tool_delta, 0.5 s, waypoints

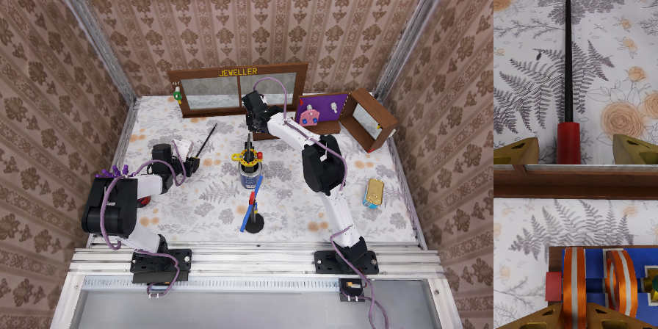R 13 842 687, -5 78 62, 100 0 8, 12. L -254 886 553, 31 59 74, 92 -1 -39, 42. Camera 947, -3 86 50, 100 4 0

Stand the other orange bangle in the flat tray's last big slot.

R495499507500501500488 L500500500500500500501
